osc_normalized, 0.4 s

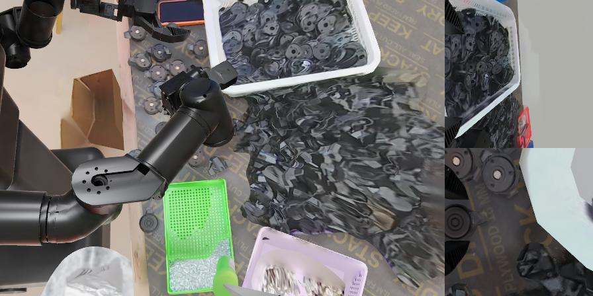R 442 36 13, -1 1 -100, 54 -84 -1, 51. L 475 228 209, 95 -14 -26, -14 -99 0, 94. Camera 482 -417 1071, 3 35 -93, 100 -7 0

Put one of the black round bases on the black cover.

[0.002, -0.001, 0.001, -0.008, 0.006, -0.001, -0.21, 0.000, 0.000, 0.000, 0.000, 0.000, 0.000, -1.00]
